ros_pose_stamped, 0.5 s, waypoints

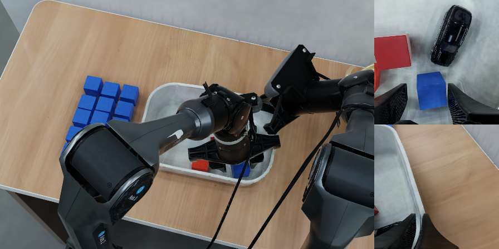R 379 -50 68, 15 66 -73, 94 -33 -11, 10. L 253 -30 36, 1 -18 -98, 35 -92 18, 49. Camera -115 -28 959, 41 11 -90, 26 -97 0
right_pose: {position: {x: 0.3795, y: -0.0505, z: 0.0683}, orientation: {x: -0.772, y: -0.520, z: -0.268, w: 0.250}}
right_gripper: {position: 0.0097}
left_pose: {position: {x: 0.2528, y: -0.0297, z: 0.0362}, orientation: {x: 0.980, y: 0.176, z: -0.010, w: 0.092}}
left_gripper: {position: 0.0494}

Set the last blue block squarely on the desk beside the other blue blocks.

right_pose: {position: {x: 0.3793, y: -0.0506, z: 0.0683}, orientation: {x: -0.771, y: -0.520, z: -0.268, w: 0.250}}
right_gripper: {position: 0.0052}
left_pose: {position: {x: 0.2529, y: -0.0315, z: 0.0320}, orientation: {x: 0.980, y: 0.174, z: -0.012, w: 0.097}}
left_gripper: {position: 0.0493}
